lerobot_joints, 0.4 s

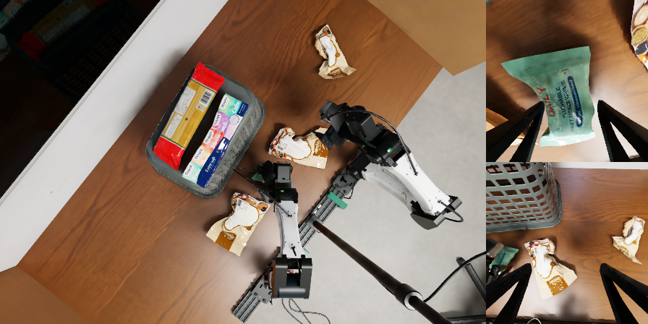R joints -9 44 50 -57 -6 -8, 220 -267 212, 63 1 -78, 2 -100 1, 90. L joints -55 104 61 -40 -4 -31, 213 -17 28, 15 -7 -99, -38 -92 0, 71. Camera 324 25 1275, 2 -3 -100, -79 -61 0
{"right_j1.pos": -8.8, "right_j2.pos": 44.0, "right_j3.pos": 49.9, "right_j4.pos": -57.0, "right_j5.pos": -6.2, "right_j6.pos": -8.4, "right_grip.pos": 92, "left_j1.pos": -55.1, "left_j2.pos": 104.2, "left_j3.pos": 61.1, "left_j4.pos": -39.5, "left_j5.pos": -3.6, "left_j6.pos": -31.1, "left_grip.pos": 72}

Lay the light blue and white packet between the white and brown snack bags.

{"right_j1.pos": -8.8, "right_j2.pos": 44.0, "right_j3.pos": 50.0, "right_j4.pos": -56.9, "right_j5.pos": -6.2, "right_j6.pos": -8.3, "right_grip.pos": 92, "left_j1.pos": -55.5, "left_j2.pos": 101.4, "left_j3.pos": 64.3, "left_j4.pos": -43.8, "left_j5.pos": -3.5, "left_j6.pos": -31.3, "left_grip.pos": 74}
